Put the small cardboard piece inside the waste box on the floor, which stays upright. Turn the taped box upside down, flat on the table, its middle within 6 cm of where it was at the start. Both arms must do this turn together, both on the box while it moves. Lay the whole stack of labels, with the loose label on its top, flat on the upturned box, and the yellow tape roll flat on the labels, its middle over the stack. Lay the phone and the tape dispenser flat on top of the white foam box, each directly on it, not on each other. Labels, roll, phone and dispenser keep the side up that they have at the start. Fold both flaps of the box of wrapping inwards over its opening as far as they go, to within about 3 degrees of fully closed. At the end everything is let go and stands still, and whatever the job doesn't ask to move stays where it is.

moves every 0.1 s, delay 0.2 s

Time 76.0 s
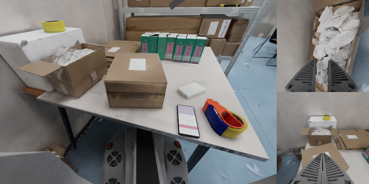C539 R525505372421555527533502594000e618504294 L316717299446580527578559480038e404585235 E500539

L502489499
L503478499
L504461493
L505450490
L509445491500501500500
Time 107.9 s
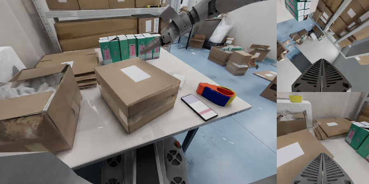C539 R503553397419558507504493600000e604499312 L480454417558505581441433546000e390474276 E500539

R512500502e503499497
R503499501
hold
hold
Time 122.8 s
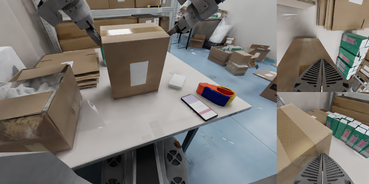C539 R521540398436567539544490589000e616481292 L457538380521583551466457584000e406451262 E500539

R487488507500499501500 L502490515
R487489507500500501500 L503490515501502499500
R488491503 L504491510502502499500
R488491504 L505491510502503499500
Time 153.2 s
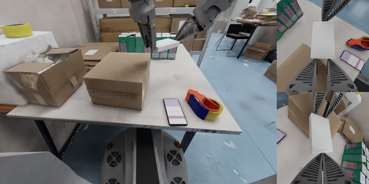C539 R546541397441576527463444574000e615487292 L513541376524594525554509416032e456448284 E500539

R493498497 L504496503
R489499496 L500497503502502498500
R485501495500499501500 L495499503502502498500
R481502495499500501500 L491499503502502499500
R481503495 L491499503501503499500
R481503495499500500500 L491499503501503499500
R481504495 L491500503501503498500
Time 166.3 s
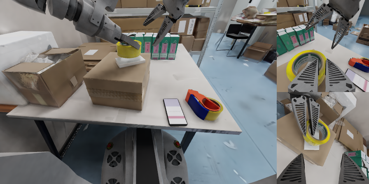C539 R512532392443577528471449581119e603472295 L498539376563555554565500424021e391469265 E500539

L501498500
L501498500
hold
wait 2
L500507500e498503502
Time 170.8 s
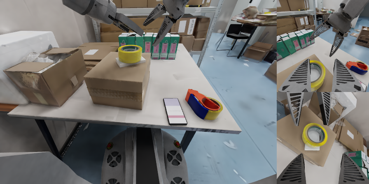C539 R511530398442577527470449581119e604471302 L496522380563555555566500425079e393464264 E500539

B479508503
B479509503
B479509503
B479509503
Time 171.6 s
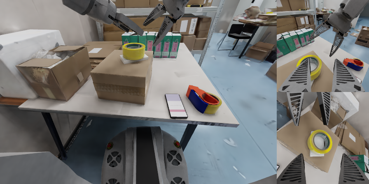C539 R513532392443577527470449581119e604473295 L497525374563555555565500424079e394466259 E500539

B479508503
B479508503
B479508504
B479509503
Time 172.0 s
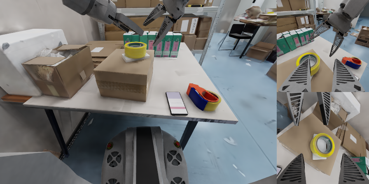C539 R513529394442577527469449581119e606469298 L498521375563555556566500425079e395463259 E500539

B479509503
B479509503
B479509503
B479508503
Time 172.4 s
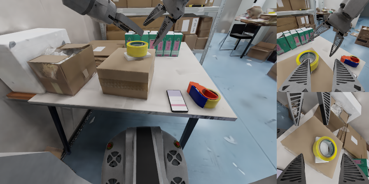C539 R517531394443577527470449581119e609471297 L502523375563555555566500425079e399464260 E500539

B479508503
B479508503
B479508503
B484507503
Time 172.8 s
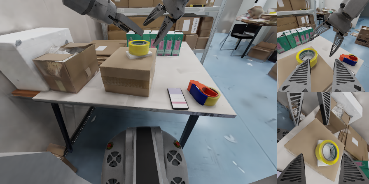C539 R514532399443577527470449581119e605472302 L498524381563555555566500424079e395465266 E500539

B488505502
B493503501
hold
hold
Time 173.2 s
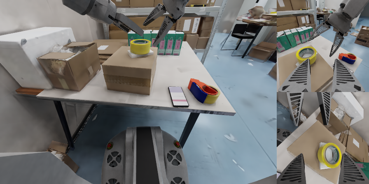C539 R513532395443577527470449581119e605472298 L497524376563555555566500425079e394466261 E500539

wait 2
R502501501499501500500e500500500
R506504504498505500500e500499500
R514510509495510500500e500499499
R522516511493515500500e501498498
R531520513492519499500e501498497
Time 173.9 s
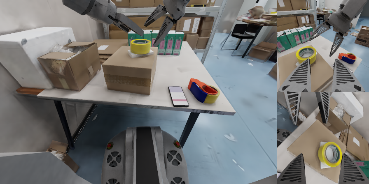C539 R514532396443578528472450582119e605472298 L497524376563555555566500425079e394466261 E500539

R539526510490522498500e502497496
R547531506488525498500e502497495
R553535500487527497500e502496495
R559538492486528495500e502496494
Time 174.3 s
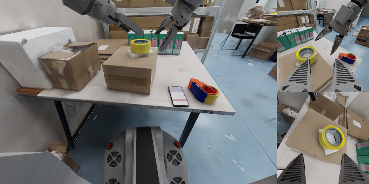C539 R528543400453583532498463593119e605472297 L497524376563555555566500425079e394466261 E500539

R562539482485528494500e502496494
R564539472485528493500e503496494
R564536463484527492500e503496494
R561532455484525492500e502496495
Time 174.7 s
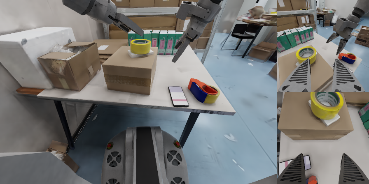C539 R552559396471591529533481593119e606471295 L497524376563555555566500425079e394466261 E500539

R556527451485523492500e502496495
R548521450486520492500e501497495
R540515451487518492500e501497497
R532511457489514493500e500498498
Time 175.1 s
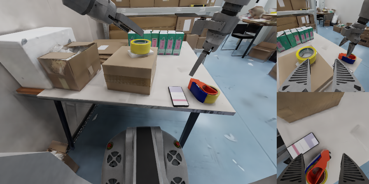C539 R575572378490598514562495579119e608469293 L497524376563555555566500425079e394466261 E500539

R524507466491510495500e500498498
R514503480495506497500e500498498
R504500492498503499500e500499499
R501499498
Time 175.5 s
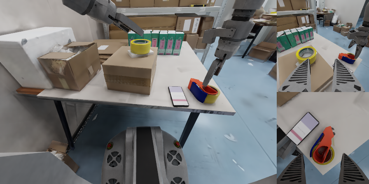C539 R587576363500600501574499567119e608469292 L497524376563555555566500425079e394466261 E500539

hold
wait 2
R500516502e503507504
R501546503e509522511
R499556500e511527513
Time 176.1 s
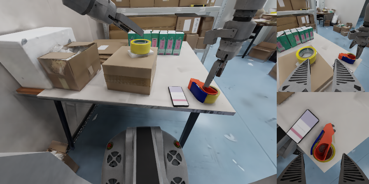C539 R588577362501600500576499565119e608470293 L497524376563555555566500425079e394466261 E500539

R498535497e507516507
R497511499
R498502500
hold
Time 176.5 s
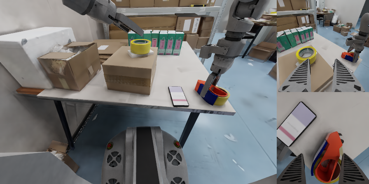C539 R589591362501600500576499565119e611476296 L497524376563555555566500425079e394466261 E500539

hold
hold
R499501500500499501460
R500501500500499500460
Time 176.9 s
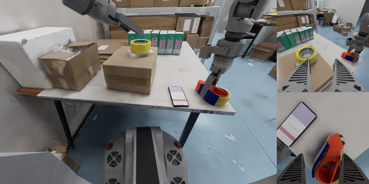C539 R589592362501600500576499565119e611476296 L497524376563555555566500425079e394466261 E500539

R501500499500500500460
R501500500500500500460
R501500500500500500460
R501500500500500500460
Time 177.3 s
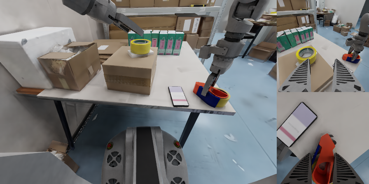C539 R588592362500600500575500566072e611476296 L497524376563555555566500425079e394466261 E500539

R501500500500500500460
R501488500
R501476500
R501456502500500499460
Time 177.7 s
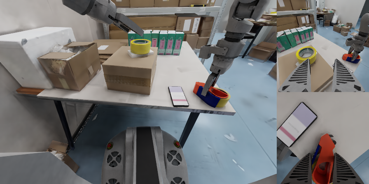C539 R588591362500600500575500566071e611475295 L497524376563555555566500425079e394466261 E500539

R501443503501500499460
R501436504502500499460
R502436504
R502460504
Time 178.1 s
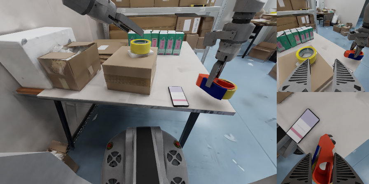C539 R588575361500600499575501566070e608469292 L497524376563555555566500425079e394466261 E500539

R501484504
R501497501
hold
hold
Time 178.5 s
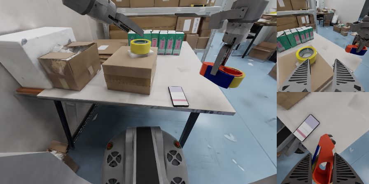C539 R588562362500600500575500566070e605463289 L497524376563555555566500425079e394466261 E500539

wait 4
R499499503501499500490e499500501
R497496512504494499490e499499499
R492490526508486498490e499497497
R483483536511479498490e498495495
R474477541514473497490e499493493
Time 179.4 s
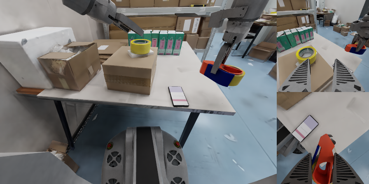C539 R588561365502600504571496570070e605463289 L497524376563555555566500425079e394466261 E500539

R464471544516468496490e499492490
R454466542517465496490e499491489
R445463536517463495490e499491488
R438461526516461494490e499491488
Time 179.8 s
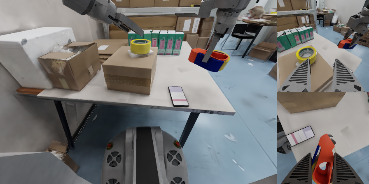C539 R578551382501597524540477589070e604460286 L497524376563555555566500425079e394466261 E500539

R434462514515461493490e499491488
R434466503513462493490e499492487
R437472493511465493490e499492488
R444478486509469493490e499493490
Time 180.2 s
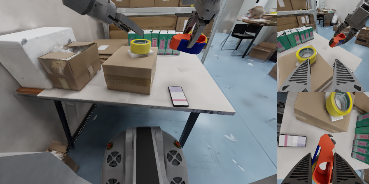C539 R555536391492590543487456589070e604457281 L497524376563555555566500425079e394466261 E500539

R454484483507474494490e499495491
R466489485505480495490e500496493
R478493489503488497490e500498496
R488496495501494499490e500499498
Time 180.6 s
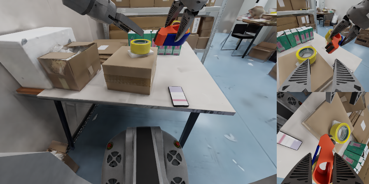C539 R536529386483586548450450571070e603454278 L497524376563555555566500425079e394466261 E500539

R495499498
R497500499
R498500499
R499500500
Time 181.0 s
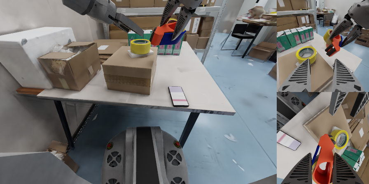C539 R532527384480585548444450566070e603454277 L497524376563555555566500425079e394466261 E500539

R498500499
R499500500 L500501502502501502500e501499501
L503503505507503506500e503498504
L510506508513506510500e504497507
L518508507518510513500e506497511
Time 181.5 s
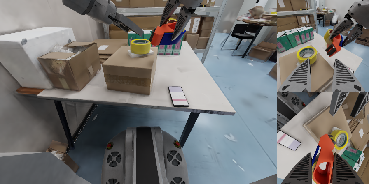C539 R532527384480586548444450566070e603454277 L497524377562555556565503424079e395465261 E500539

L526507503520513514500e507497513
L533505496520515514500e507497513
L535504491519516512500e507498513
L532505488515514509500e505498510
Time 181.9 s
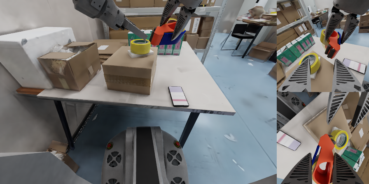C539 R532527384480585548444450566070e603454277 L503525380560552561553531421079e396464264 E500539

L522503489509509505500e503499507
L511502493503504502500e501500503
L504501498
L501502499
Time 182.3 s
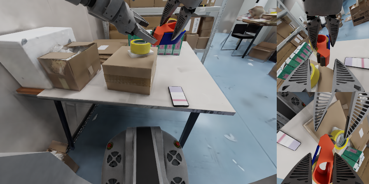C539 R532527384480585548444450566070e603454277 L514526377564547560534554423079e398463268 E500539

hold
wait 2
L507506508e508497511
L522516522e524491530
L528519525e529491536
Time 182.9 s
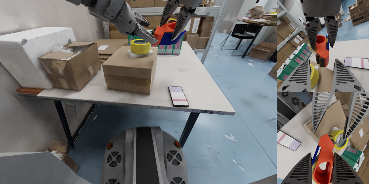C539 R532527384480585548444450566070e603454277 L515526377565547560533554422079e400463270 E500539

L518516512e518496523
L506508503
hold
L501498501
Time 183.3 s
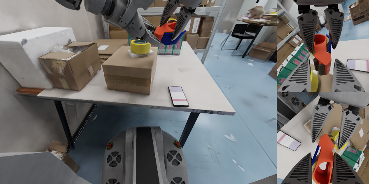C539 R532527384480585548444450566070e603454277 L522531384565547560532554422079e406461278 E500539

L501498501
L501498501
hold
hold
L500499501500500499460
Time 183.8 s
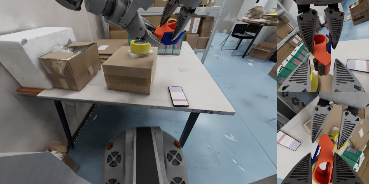C539 R532527384480585548444450566070e603454277 L522531384565547560532554422079e407461279 E500539

L500500500500500499460
L499500500500500500460
R500502498 L499500501500500500460
R500502498 L499500501500500500460
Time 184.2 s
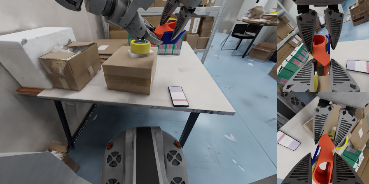C539 R532527384480585548444450566070e603454277 L523531384565547560533554422051e406461279 E500539

R500502499 L499500501500500500460
R500501499
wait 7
R500501499500500500526
R500501499500500500526
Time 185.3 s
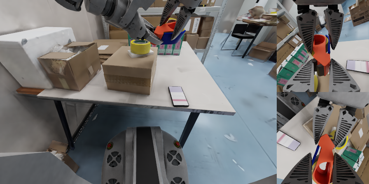C539 R532527384480585548444450566070e603454277 L523531383565547559533553422051e406461279 E500539

R500501499500500500525
R501500500500501500505 L500500500500500500460
L500500500500500500460
L500500500500500500460
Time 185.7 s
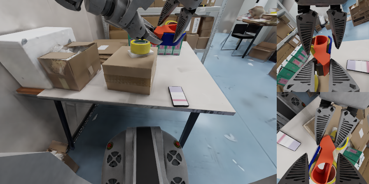C539 R532527384480585548444450566093e603454277 L523531384565547560533553422048e406461279 E500539

L500500500500500500460
R501493499
R501486497
R502471493
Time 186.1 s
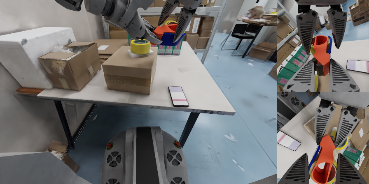C539 R532527384480586548444450566094e603454277 L523531384565547560533553422048e406461279 E500539

R502460490
R502455490
R502455491
R501464494501499501509
